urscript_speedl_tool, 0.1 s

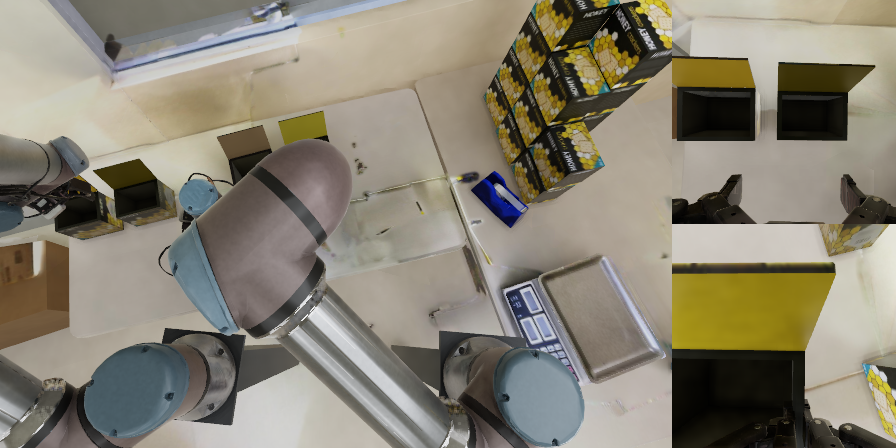R -331 1004 303, -7 100 6, 5 -6 100, 9. L -716 897 349, 7 100 6, 97 -8 24, 88. Camera 1192, -3 95 30, 100 3 0

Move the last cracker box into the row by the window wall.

speedl(in_tool([0.010, 0.019, 0.015, 0.00, -0.03, 0.13]), a=5) # right
rq_move(255) # right
speedl(in_tool([0.000, 0.000, 0.000, 0.00, 0.00, 0.00]), a=5) # left
rq_move(1) # left
